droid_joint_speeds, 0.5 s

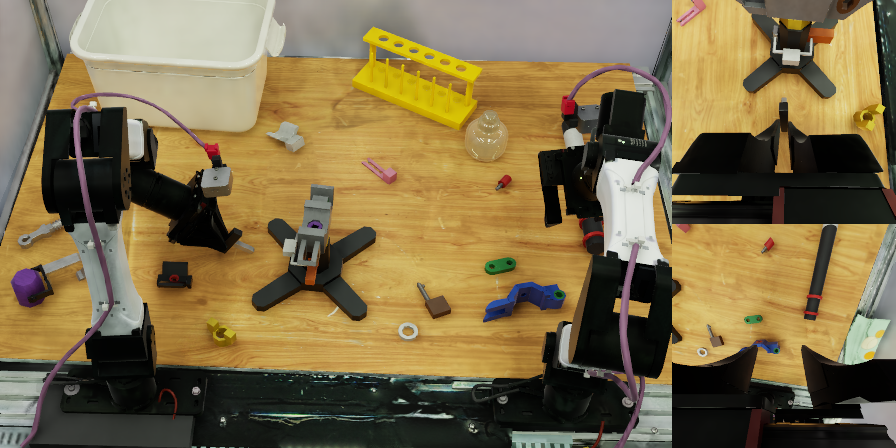R joints -10 59 50 -49 -11 -17, 239 -326 158, 56 9 -82, 17 -99 0, 67. L joints 4 99 52 -52 55 99, 260 205 55, -1 -82 -57, -100 0 2, 12. Camera -668 0 1199, 64 2 -77, 3 -100 0

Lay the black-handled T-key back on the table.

[0.00, 0.00, 0.00, 0.00, 0.00, 0.00, 0.25, 0.01, 0.08, -0.05, 0.10, 0.01, 0.03, 1.00]
